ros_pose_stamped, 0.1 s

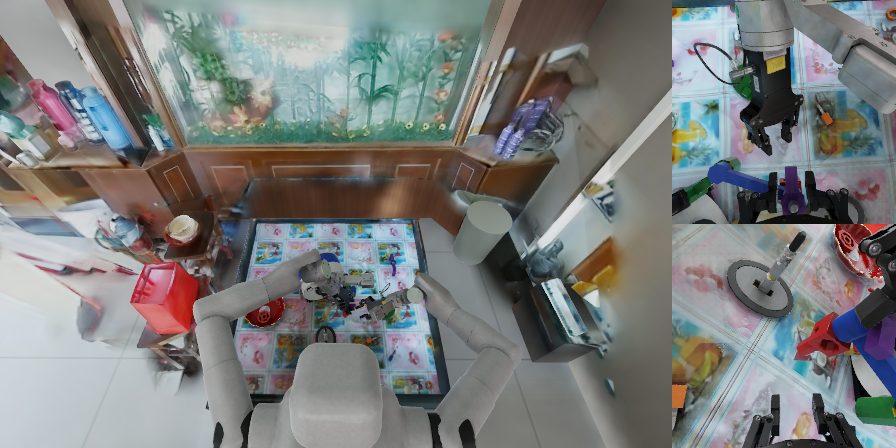R 437 -89 74, -1 75 -66, 77 42 47, 31. L 420 -41 175, -1 -48 -88, -100 1 0, 27. Camera -72 14 1237, 64 0 -77, 2 -100 1
right_pose: {position: {x: 0.4371, y: -0.0887, z: 0.0736}, orientation: {x: -0.388, y: -0.825, z: -0.370, w: 0.179}}
right_gripper: {position: 0.0312}
left_pose: {position: {x: 0.4204, y: -0.0406, z: 0.1746}, orientation: {x: 0.680, y: -0.690, z: 0.173, w: 0.177}}
left_gripper: {position: 0.0267}

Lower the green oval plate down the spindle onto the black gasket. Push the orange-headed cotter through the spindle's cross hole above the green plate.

right_pose: {position: {x: 0.4438, y: -0.0972, z: 0.0762}, orientation: {x: -0.305, y: -0.872, z: -0.367, w: 0.109}}
right_gripper: {position: 0.0317}
left_pose: {position: {x: 0.4203, y: -0.0408, z: 0.1747}, orientation: {x: 0.680, y: -0.690, z: 0.173, w: 0.177}}
left_gripper: {position: 0.0270}
